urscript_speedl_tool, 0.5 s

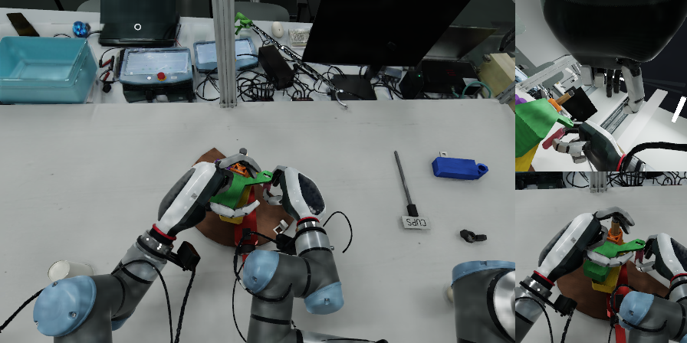R 70 731 379, -80 48 37, 40 -4 92, 21, tips -29 117 187, -30 153 188, -52 159 185, -19 106 114, -62 116 85. L 16 530 273, 97 -21 -12, -2 41 -91, 57, tips -66 -94 181, -64 -170 184, -84 -159 173, -37 -102 119, -79 -117 77. Camera 844, 4 86 50, 100 -5 0

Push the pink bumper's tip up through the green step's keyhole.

speedl(in_tool([0.006, -0.001, 0.008, 0.00, -0.02, -0.01]), a=5) # right
rq_move(255) # right
set_thumb([0.000, 0.000, 0.000]) # right
set_index([0.000, 0.000, 0.000]) # right
set_middle([0.000, 0.000, 0.000]) # right
set_ring([0.000, 0.000, 0.000]) # right
set_little([0.000, 0.000, 0.000]) # right
speedl(in_tool([0.000, 0.000, 0.000, 0.00, 0.00, 0.00]), a=5) # left
rq_move(108) # left
set_thumb([0.000, 0.000, 0.000]) # left
set_index([0.000, 0.000, 0.000]) # left
set_middle([0.000, 0.000, 0.000]) # left
set_ring([0.000, 0.000, 0.000]) # left
set_little([0.000, 0.000, 0.000]) # left
